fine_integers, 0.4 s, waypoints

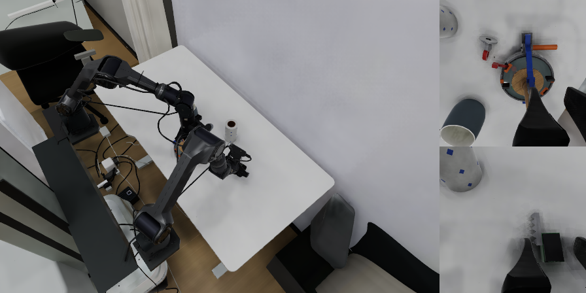R 444 -193 17, 61 16 -77, 27 -96 1, 51. L 314 -26 154, 1 1 -100, -96 -28 -1, 33. Camera -2 -611 1095, 34 43 -84, 78 -62 0
44353,-19309,1744,-28578,-4020,-10232,5103,31425,-2639,15367,-24995,18747,32,3305

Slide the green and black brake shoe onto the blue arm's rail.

47054,-18237,2463,-30281,-4299,-5141,5174,31351,-2613,15263,-25003,18769,142,3354
